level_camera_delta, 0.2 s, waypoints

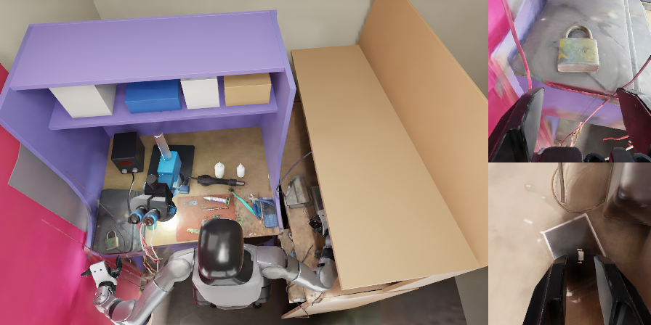R 315 1187 378, -20 84 51, 93 1 36, 20. L -500 1140 230, -24 44 87, 96 -1 26, 57. Camera 1204, 0 87 50, 100 0 0

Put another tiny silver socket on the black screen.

R497492500501497500501 L500500500500500500501
